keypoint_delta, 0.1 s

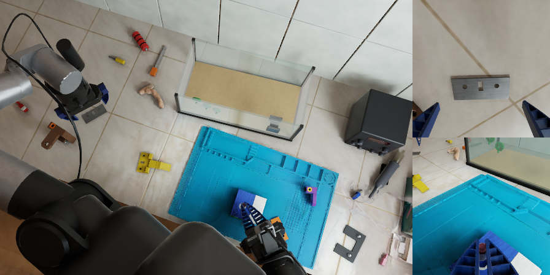R 109 989 75, -41 37 83, 90 0 44, 7. L -355 1014 371, 1 100 0, 84 0 54, 93. Camera 1055, 0 96 27, 100 0 0

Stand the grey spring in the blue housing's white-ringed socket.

R500502500506500503493500497 L500500500496500498504500502
